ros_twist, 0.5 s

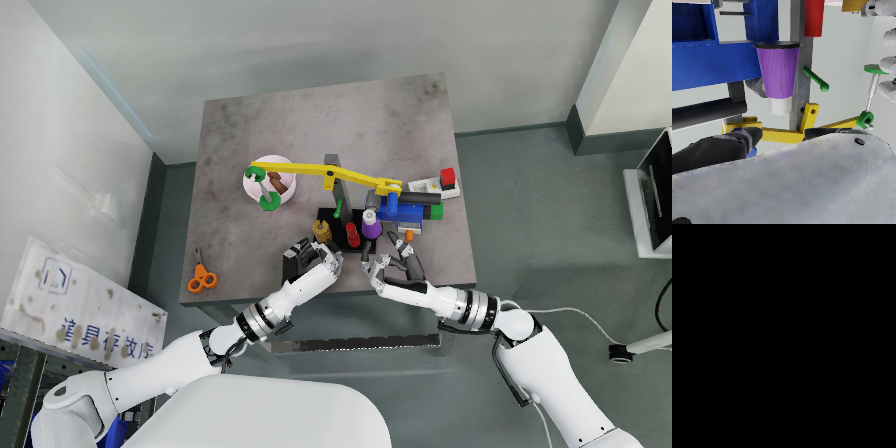R 477 -54 152, 88 47 5, -47 88 1, 33, tips -39 123 190, -45 174 208, -50 121 152, -70 125 143, -91 130 136. L 508 73 68, 98 -5 -17, -3 -100 6, 36, tips 21 93 202, 22 164 214, 33 118 159, 55 122 155, 77 127 151. Camera 123 -129 908, 44 18 -88, 9 -98 -15

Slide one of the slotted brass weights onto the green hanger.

right_twist: {linear: {x: 0.000, y: 0.000, z: 0.000}, angular: {x: 0.00, y: 0.00, z: 0.00}}
right_gripper: {position: 0.038}
right_thumb: {thumb_x: 0.000, thumb_y: 0.000, thumb_z: 0.000}
right_index: {index_x: 0.000, index_y: 0.000, index_z: 0.000}
right_middle: {middle_x: 0.000, middle_y: 0.000, middle_z: 0.000}
right_ring: {ring_x: 0.000, ring_y: 0.000, ring_z: 0.000}
right_little: {little_x: 0.000, little_y: 0.000, little_z: 0.000}
left_twist: {linear: {x: 0.006, y: -0.003, z: -0.005}, angular: {x: 0.08, y: -0.01, z: -0.07}}
left_gripper: {position: 0.042}
left_thumb: {thumb_x: 0.000, thumb_y: 0.000, thumb_z: 0.000}
left_index: {index_x: 0.000, index_y: 0.000, index_z: 0.000}
left_middle: {middle_x: 0.000, middle_y: 0.000, middle_z: 0.000}
left_ring: {ring_x: 0.000, ring_y: 0.000, ring_z: 0.000}
left_little: {little_x: 0.000, little_y: 0.000, little_z: 0.000}
